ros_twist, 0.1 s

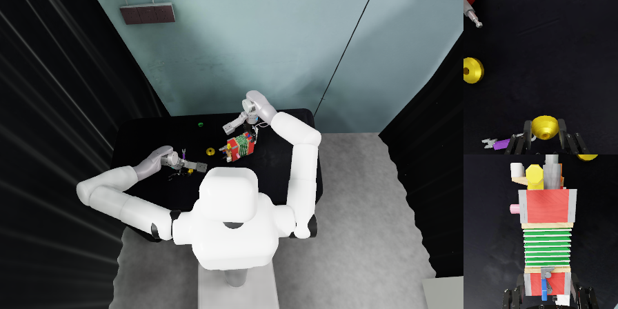R 536 -89 159, 0 0 -100, 88 48 0, 60. L 381 231 61, 22 -21 -95, -95 17 -26, 38. Camera -193 4 1278, 48 0 -88, 0 -100 0

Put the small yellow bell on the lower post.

right_twist: {linear: {x: 0.000, y: 0.000, z: 0.000}, angular: {x: 0.00, y: 0.00, z: 0.00}}
right_gripper: {position: 0.020}
left_twist: {linear: {x: 0.019, y: -0.045, z: 0.002}, angular: {x: -0.63, y: -0.14, z: 0.21}}
left_gripper: {position: 0.000}
